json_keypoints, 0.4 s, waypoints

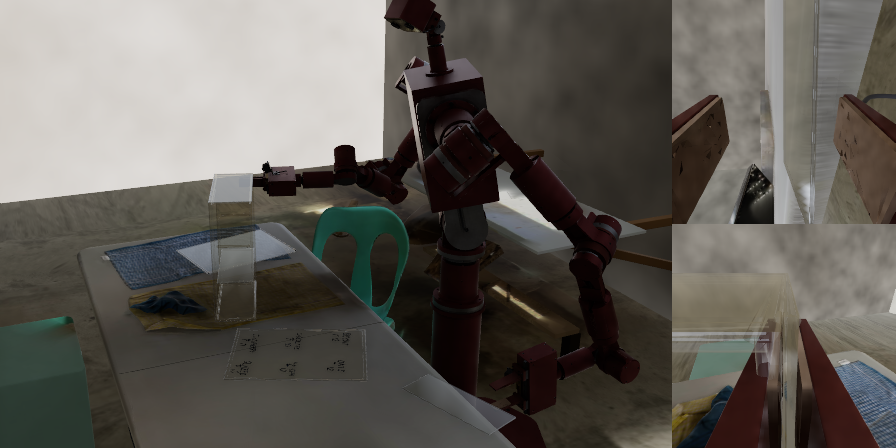R 581 -148 303, 100 10 -1, 10 -100 0, 3. L -25 466 19, 89 44 -14, -10 -10 -99, 46. Base. Head 22 60. Camera 295 1954 951, 2 -94 -34, -100 -2 0
{"right": {"points": [461.8, -160.0, 304.5, 580.1, -137.0, 303.5, 582.3, -159.4, 303.5]}, "left": {"points": [-131.6, 412.6, 36.0, -28.8, 462.3, -13.6, -21.9, 469.3, 52.0]}, "base": [0.0, 0.0, 0.000], "head": [0.391, 1.050]}

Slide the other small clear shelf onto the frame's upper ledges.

{"right": {"points": [461.9, -160.0, 304.5, 580.3, -138.1, 303.5, 582.3, -158.0, 303.5]}, "left": {"points": [-109.5, 422.9, 32.7, -6.4, 472.1, -16.7, 0.5, 478.8, 48.9]}, "base": [-0.1, 0.0, 0.000], "head": [0.391, 1.049]}
